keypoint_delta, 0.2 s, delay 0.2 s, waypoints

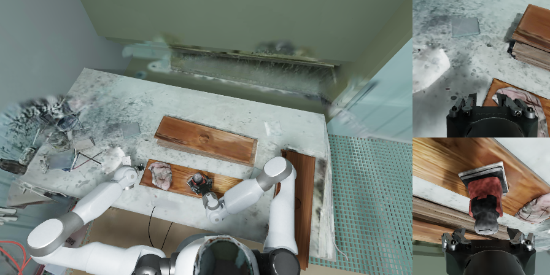R -33 1208 371, -32 61 73, -91 0 -41, 82. L -387 1195 446, -9 85 52, 98 0 18, 40. Camera 1355, 1 88 47, 100 -1 0

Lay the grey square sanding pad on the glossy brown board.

R534453523510552431591556483 L499500499506501502497500501
